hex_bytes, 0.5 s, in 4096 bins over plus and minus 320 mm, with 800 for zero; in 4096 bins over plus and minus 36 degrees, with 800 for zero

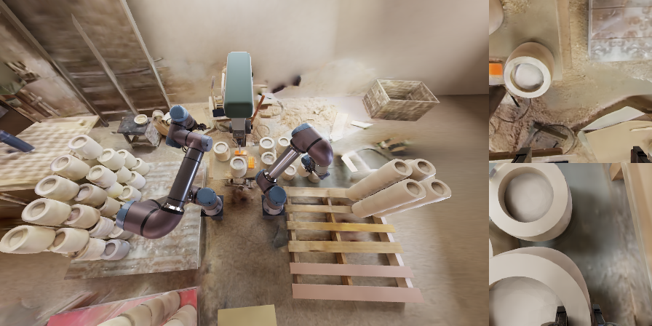R 587 1295 698, -1 100 0, -25 0 -97, 25. L -314 784 719, -3 88 48, -100 -2 -2, 88. Camera 1534, 0 86 51, 100 0 0

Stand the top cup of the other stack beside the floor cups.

7F98248E3800800800FFF800800800800800800000
